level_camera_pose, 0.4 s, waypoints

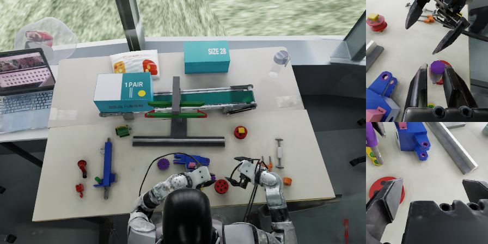R 176 994 288, -70 56 44, 45 -14 88, 78. L 99 965 243, 83 50 26, 30 0 -96, 16. Camera 1063, -1 90 45, 100 2 0
R544749322430556544545486588078 L525741311583550526530500404016

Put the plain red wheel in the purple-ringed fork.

R544752312429566526529494595078 L517744313577550539545500410000
